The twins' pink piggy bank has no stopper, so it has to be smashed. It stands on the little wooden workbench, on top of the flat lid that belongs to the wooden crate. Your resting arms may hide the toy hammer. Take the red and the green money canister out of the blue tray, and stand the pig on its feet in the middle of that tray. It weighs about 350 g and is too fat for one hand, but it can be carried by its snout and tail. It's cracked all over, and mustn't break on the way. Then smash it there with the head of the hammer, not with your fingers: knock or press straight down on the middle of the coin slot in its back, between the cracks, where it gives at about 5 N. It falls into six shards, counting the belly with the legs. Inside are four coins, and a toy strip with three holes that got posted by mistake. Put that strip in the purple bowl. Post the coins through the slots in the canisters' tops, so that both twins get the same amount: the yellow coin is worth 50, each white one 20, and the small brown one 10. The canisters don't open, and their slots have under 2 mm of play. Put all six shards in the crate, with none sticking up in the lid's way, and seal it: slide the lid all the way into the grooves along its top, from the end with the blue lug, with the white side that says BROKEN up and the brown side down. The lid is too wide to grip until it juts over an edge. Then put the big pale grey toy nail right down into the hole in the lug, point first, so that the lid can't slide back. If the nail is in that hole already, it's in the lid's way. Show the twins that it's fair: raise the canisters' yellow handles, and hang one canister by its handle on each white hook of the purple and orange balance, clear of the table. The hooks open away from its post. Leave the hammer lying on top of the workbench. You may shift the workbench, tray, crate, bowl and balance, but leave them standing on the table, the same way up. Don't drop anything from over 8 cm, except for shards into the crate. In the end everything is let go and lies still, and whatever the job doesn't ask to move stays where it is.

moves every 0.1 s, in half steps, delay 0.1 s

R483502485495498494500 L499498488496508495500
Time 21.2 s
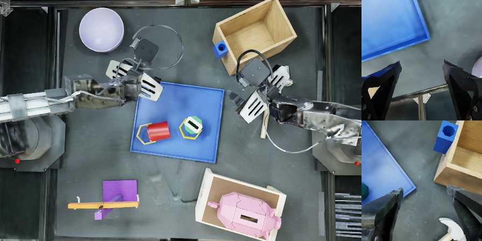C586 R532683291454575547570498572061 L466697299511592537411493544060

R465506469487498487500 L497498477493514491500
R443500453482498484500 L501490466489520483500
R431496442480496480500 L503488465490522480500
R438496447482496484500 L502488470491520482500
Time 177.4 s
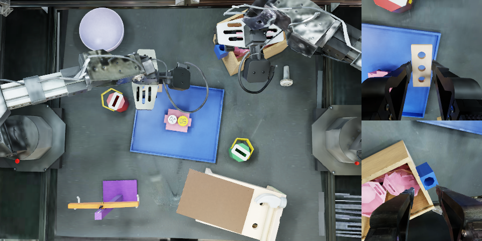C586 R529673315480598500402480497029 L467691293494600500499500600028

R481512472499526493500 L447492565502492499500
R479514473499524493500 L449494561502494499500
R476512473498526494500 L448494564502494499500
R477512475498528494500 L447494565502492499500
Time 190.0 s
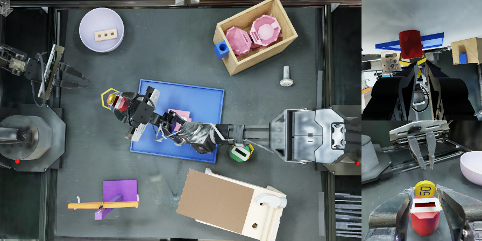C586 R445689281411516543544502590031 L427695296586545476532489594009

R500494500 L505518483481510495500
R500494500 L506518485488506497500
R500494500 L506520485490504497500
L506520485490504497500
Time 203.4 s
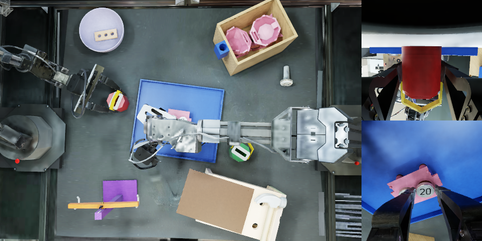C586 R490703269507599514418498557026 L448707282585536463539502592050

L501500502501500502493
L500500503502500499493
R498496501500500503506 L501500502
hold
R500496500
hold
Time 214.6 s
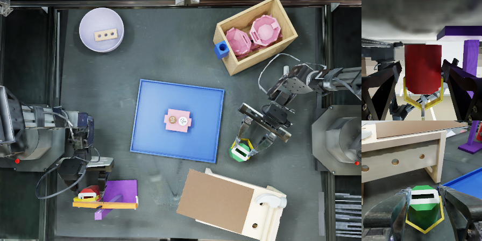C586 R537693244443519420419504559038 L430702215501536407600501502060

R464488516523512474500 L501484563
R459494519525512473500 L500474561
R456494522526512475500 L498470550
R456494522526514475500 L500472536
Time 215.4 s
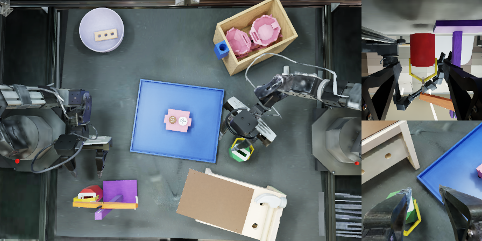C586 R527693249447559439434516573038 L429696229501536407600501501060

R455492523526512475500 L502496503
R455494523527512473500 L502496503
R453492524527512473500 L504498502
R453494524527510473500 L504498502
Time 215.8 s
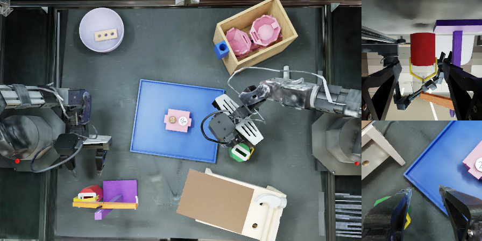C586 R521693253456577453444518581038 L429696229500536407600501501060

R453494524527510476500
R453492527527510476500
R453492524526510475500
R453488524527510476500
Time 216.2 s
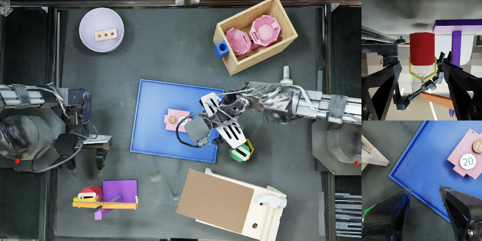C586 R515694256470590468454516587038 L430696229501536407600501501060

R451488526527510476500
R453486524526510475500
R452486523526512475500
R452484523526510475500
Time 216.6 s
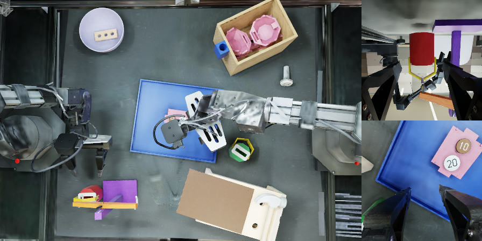C586 R509694260487598483463511592038 L430696229501536407600501501060

R452484523526510475500
R452480523524512476500
R455484520524512479500
R458488518522510483500
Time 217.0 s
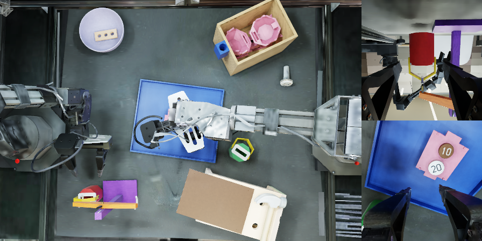C586 R503695264506600498471504596038 L430696229501536407600501501060

R464490513516508488500
R476490509509504495500
R481492505
R487496503502502506500
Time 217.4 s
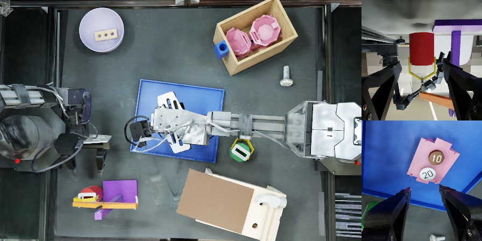C586 R500697265517598505475499597038 L430696229501536407600501501060

R487494503502502506500
R487492500502502506500
R486492501502500506500
R483490501502500509500
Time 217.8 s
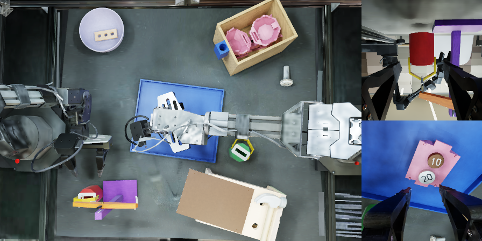C586 R500699266518598506475499597038 L430696229501536407600501501060

R484488500500500510500
R484484500500500510500
R488482501501502507500
R491482502502502506500
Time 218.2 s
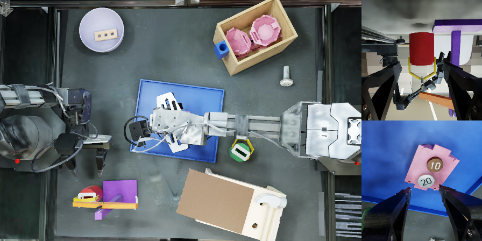C586 R499700266516598506475498597038 L430696229501536407600501501060

R493484501
R490482500499500506500
R492484499
R493484501
R492484499
R493484498
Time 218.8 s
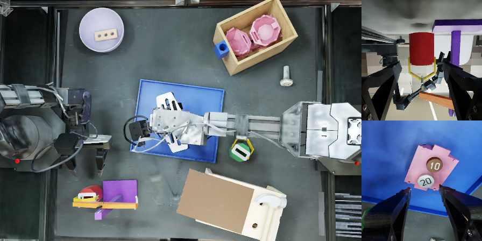C586 R498699266516598506476498597038 L430696229501536407600501501060

R496488501
R496492501
R498496501
hold
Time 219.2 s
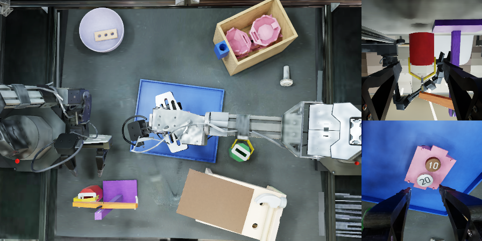C586 R497698266514599506476497597038 L430696229501536407600501501060

hold
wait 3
R501512502
R502520503
R502526503
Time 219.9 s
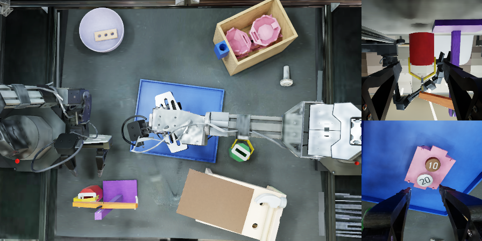C586 R497698266514599506476497597038 L430696229501536407600501501060

R505526503
R507528502
R508532501
R508534501
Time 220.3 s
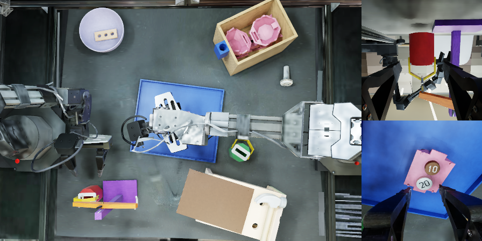C586 R496699266512599506476497597038 L430696229501536407600501501060

R508534501
R510536503
R511534501501500494500
R511530501501502494500
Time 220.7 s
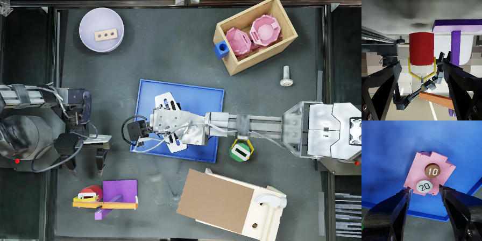C586 R496700266511599506476497597038 L430696229501536407600501501060

R511526501501502494500
R510524503501500494500
R511524504499502493500
R510522503501500494500
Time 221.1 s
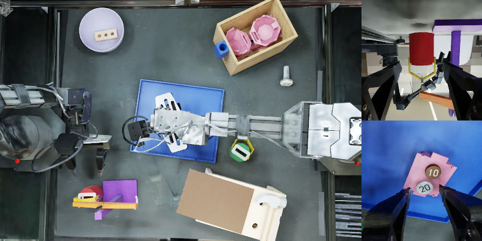C586 R496701266511599506475497597038 L430696229501536407600501501060

R507518502
R506512501
R504508502
R502504499
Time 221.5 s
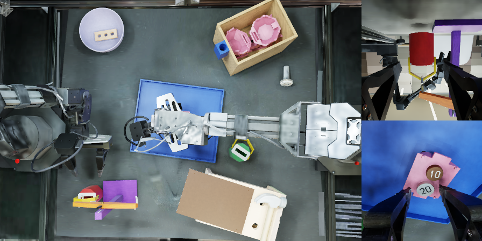C586 R497703266513599507475497597038 L430696229501536407600501501060

hold
hold
hold
R498500501500502500484
R500502500499500498484
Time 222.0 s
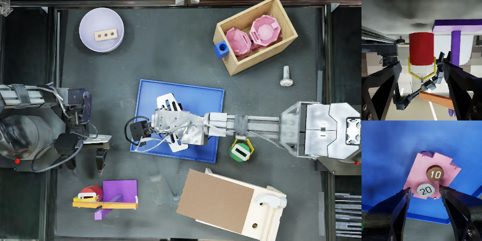C586 R498704266514599507475497597035 L430696229501536407600501501060

R500500500500500500490
hold
hold
hold
R499498498500500500506
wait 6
R496476501500500503500
R492452499499500506500
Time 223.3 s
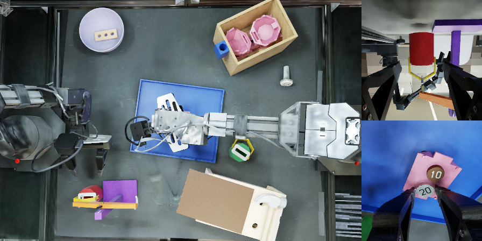C586 R498704266514599507475497597026 L430696229501536407600501501060

R507444492492496516500
R520442484484490525500
R532454482478488533500
R537468489476488534500
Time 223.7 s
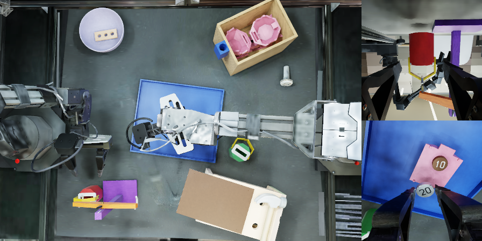C586 R500698263506600501471501596026 L430696229501536407600501501060

R539476487476490534500
R539478485476490534500
R539480482476488534500
R539482482475488533500
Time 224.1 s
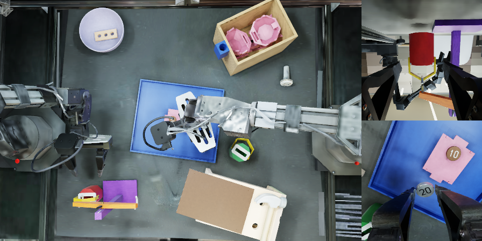C586 R506695261486598487462507592026 L430696229501536407600501501060

R538484483476490531500
R539484482476492531500
R541484481475492533500
R539484482474492531500
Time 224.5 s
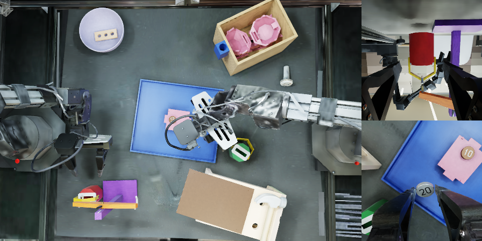C586 R512692257470591471451511587026 L430696229501536407600501501060

R539486482474492531500
R541488481472492529500
R541488481472492529500
R540486479472494529500
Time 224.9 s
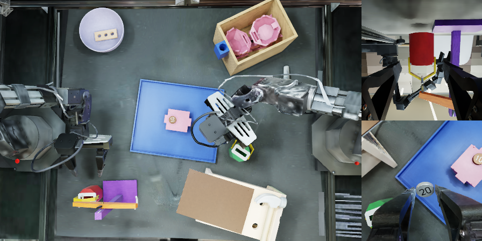C586 R518690254456578456441512580026 L430696229501536407600501501060

R541486481472492529500
R541488478471492528500
R544492478470492526500
R544494478469492525500
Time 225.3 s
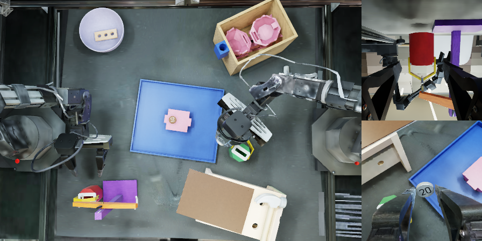C586 R524687251446562442433510573026 L430696229501536407600501501060

R545494477470490526500
R544492478468490528500
R545492477469490525500
R545490477469490525500
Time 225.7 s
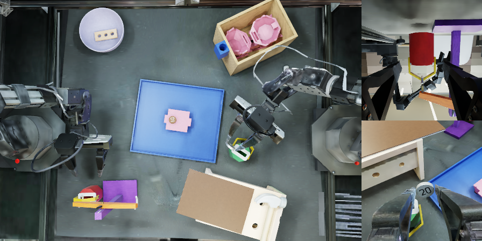C586 R530685247442542430425506566026 L430696229501536407600501501060

R544496478471490525500
R541502481473490521500
R533502484477494516500
R521510488482498506500
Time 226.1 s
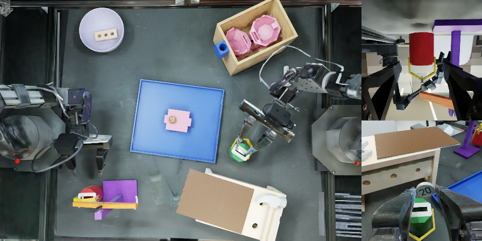C586 R536684244443522421419501559026 L430696229501536407600501501060

R514518492487500500500
R511520494492500499500
R511520494493500498500
R511518494492502496500
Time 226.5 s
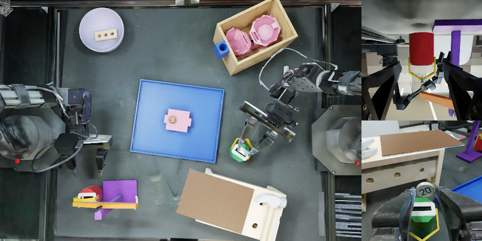C586 R537686244443517419418500557026 L430696229501536407600501501060

R509518495493502498500
R511514494495502497500
R509508495493502495500
R509506495493502495500
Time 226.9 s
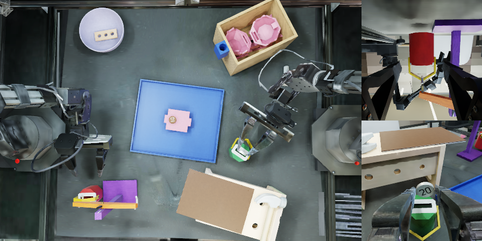C586 R537687244443517419418500557026 L430696229501536407600501501060

R509506495495502497500
R509504495495502497500
R509504495495502497500
R508502497
R506502498
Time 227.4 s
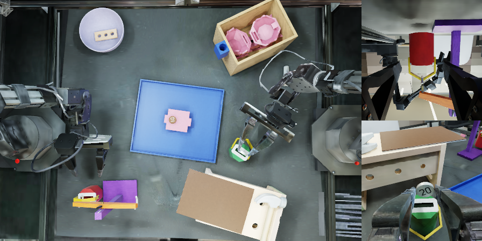C586 R538688243443516419419502558026 L430696229501536407600501501060

hold
hold
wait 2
R500508500
R500514500
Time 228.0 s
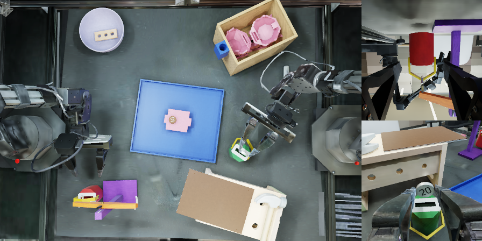C586 R538688243443516419419503558026 L430696229501536407600501501060

R498518501
R497512502
R497512502
R497512502
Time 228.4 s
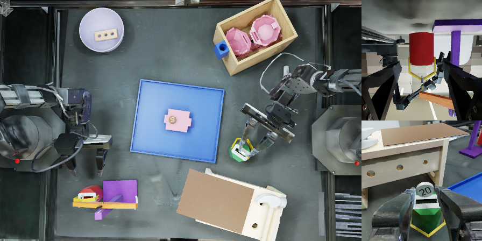C586 R539691243443515419419503558026 L430696229501536407600501501060

R498514501
R498512501
R498508501
R497504502
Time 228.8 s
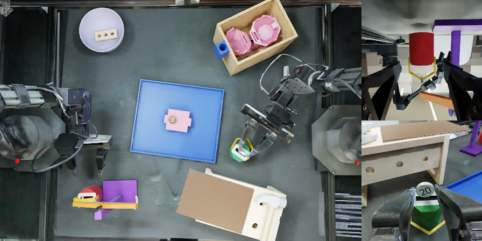C586 R539692243443515419419503558026 L430696229501536407600501501060

R497502502
hold
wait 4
R497506502
R498512501
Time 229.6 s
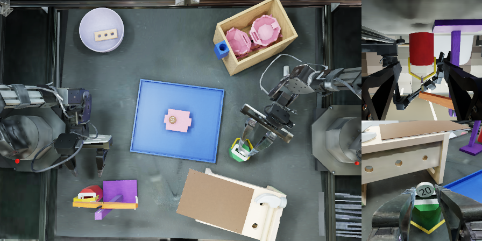C586 R539693243443516419419503558026 L430696229501536407600501501060

R497512500
R497508500
R497510500
R497506500
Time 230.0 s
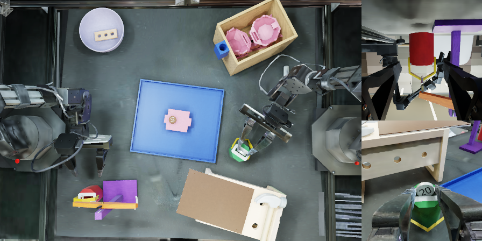C586 R538695243443516419419503558026 L430696229501536407600501501060

hold
hold
hold
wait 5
R500500500500500500514
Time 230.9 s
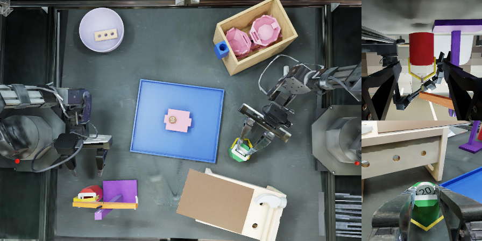C586 R538695243443516419419503558026 L430696229501536407600501501060

R500500500500500500513
R502500499500500500508
hold
hold
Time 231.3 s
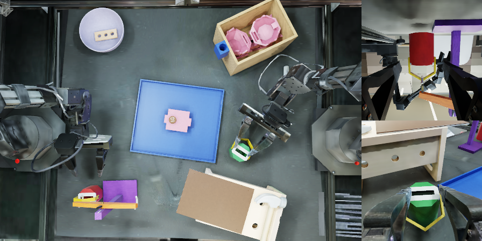C586 R538695244442516420419503559038 L430696229501536407600501501060

hold
R500482500502500499500
R497462502504500499500
R479464509517500492500
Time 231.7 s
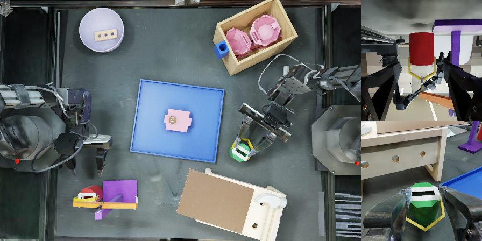C586 R538694244443517420419503558038 L430696229501536407600501501060

R464476513528498483500
R454488516534498481500
R449494520536498482500
R446496522538500483500
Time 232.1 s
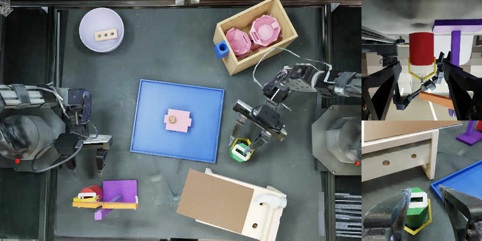C586 R533691246446535423419504558038 L430696229501536407600501501060

R446496522538500483500
R446494522538500483500
R445492523539498482500
R443494525539498482500
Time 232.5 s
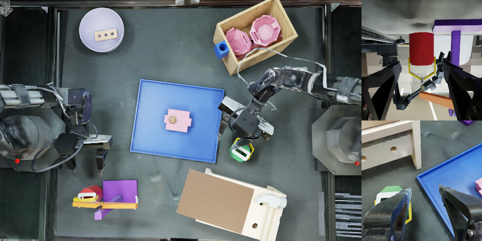C586 R527693250452555431419504559038 L430696229501536407600501501060

R445496523536498482500
R445496523536500482500
R443496525538500483500
R443496525538498483500
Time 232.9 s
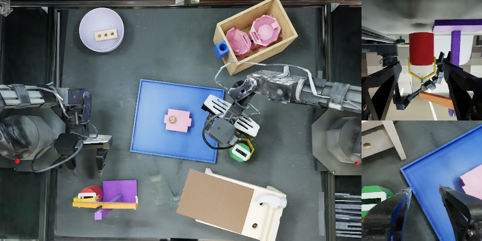C586 R518694254464577447420503559038 L430696229501536407600501501060

R443494525538496483500
R443492525536498482500
R442490523535498483500
R442488523536498484500
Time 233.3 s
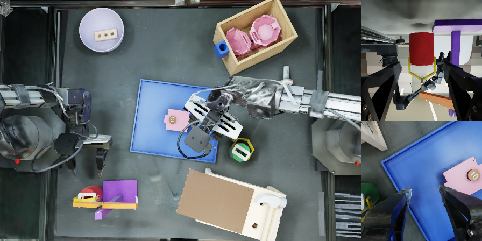C586 R510694259476591465420502560038 L430696229501536407600501501060

R442488523538496483500
R440488521538496483500
R442488520535498483500
R442482523536498484500
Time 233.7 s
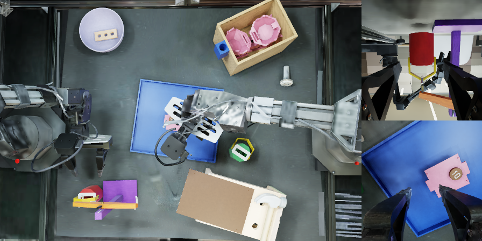C586 R504695263489598483419501559038 L430696229501536407600501501060

R442482523535498483500
R457482513522498493500
R463486511521500494500
R460486514519500495500
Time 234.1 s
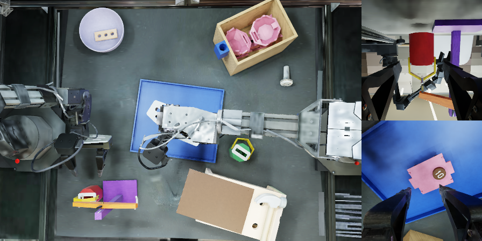C586 R497695266503600501418501558038 L430696229501536407600501501060

R462488510521500494500
R471486502513500500500
R482488499505500503500
R486490501
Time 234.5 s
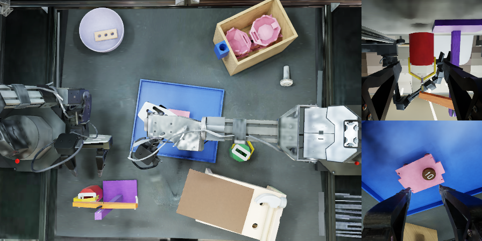C586 R493696269509599512418501558038 L430696229501536407600501501060

R487494500
R487494500502500506500
R490496497
R489496499
